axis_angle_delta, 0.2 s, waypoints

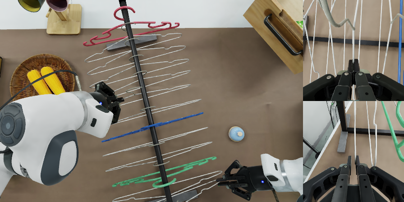R 288 -243 135, -23 73 -64, 96 29 0, 12. L 573 108 250, 26 -37 -89, -94 -31 -15, 3. Camera 467 2 874, 16 0 -99, -2 -100 0

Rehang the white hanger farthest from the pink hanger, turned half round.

right rotation: 0.84 -0.11 -0.53 0.1; gripper: 0.0
left position: 0.4 -2.0 -1.0; rotation: -0.98 -0.01 -0.22 2.1; gripper: 0.0
